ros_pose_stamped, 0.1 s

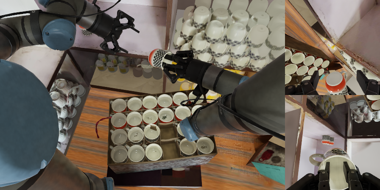R 521 16 155, 49 83 -28, -87 48 -8, 31. L 575 138 183, 18 -63 -75, 69 -46 56, 79. Camera 74 -1 756, 44 11 -89, 12 -99 -6
right_pose: {position: {x: 0.5211, y: 0.0156, z: 0.1553}, orientation: {x: -0.425, y: 0.677, z: 0.278, w: 0.533}}
right_gripper: {position: 0.0312}
left_pose: {position: {x: 0.5750, y: 0.1378, z: 0.1834}, orientation: {x: 0.854, y: 0.383, z: -0.050, w: 0.348}}
left_gripper: {position: 0.0789}

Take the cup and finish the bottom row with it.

right_pose: {position: {x: 0.5411, y: 0.0403, z: 0.1733}, orientation: {x: -0.321, y: 0.674, z: 0.369, w: 0.554}}
right_gripper: {position: 0.0716}
left_pose: {position: {x: 0.5478, y: 0.1111, z: 0.2055}, orientation: {x: 0.814, y: 0.371, z: -0.133, w: 0.427}}
left_gripper: {position: 0.0785}
